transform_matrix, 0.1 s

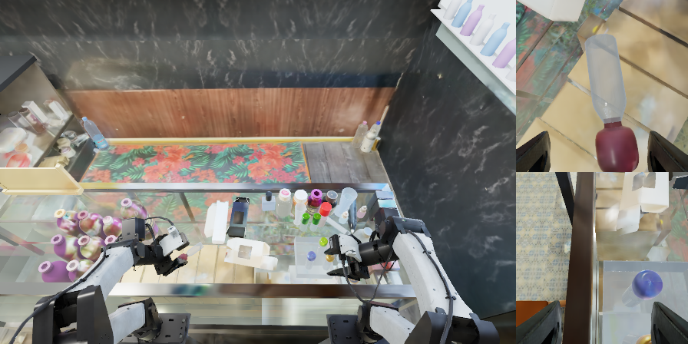R 144 -204 143, 1 76 -65, 100 -1 0, 56. L 211 264 27, 33 -48 -81, -84 -54 -3, 65. Camera -106 -11 859, 63 2 -78, 1 -100 -1
right matrix: 0.010 1.000 0.011 0.144 0.647 -0.015 0.762 -0.204 0.762 -0.001 -0.647 0.143; gripper: 0.056
left matrix: 0.423 -0.843 0.332 0.211 -0.691 -0.538 -0.483 0.264 0.585 -0.025 -0.810 0.027; gripper: 0.065

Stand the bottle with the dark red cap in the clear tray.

right matrix: 0.009 1.000 0.011 0.144 0.647 -0.015 0.762 -0.204 0.763 0.001 -0.647 0.143
left matrix: 0.434 -0.840 0.326 0.213 -0.683 -0.543 -0.488 0.262 0.587 -0.011 -0.809 0.026; gripper: 0.066
